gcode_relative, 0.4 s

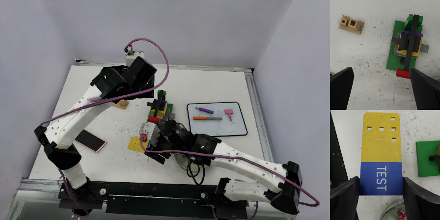R 137 -2 204, 26 75 -61, 96 -26 10, 55. L 325 69 329, 76 4 -65, 2 -100 -4, 78. Camera -152 -48 935, 54 1 -84, 3 -100 1

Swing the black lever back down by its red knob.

T1 G91 G1 X4.3 Y49.8 Z-18.4 A5.8 B0.5 C-3.0 S14.9
T2 G91 G1 X0.0 Y0.0 Z0.0 A0.0 B0.0 C0.0 S77.9
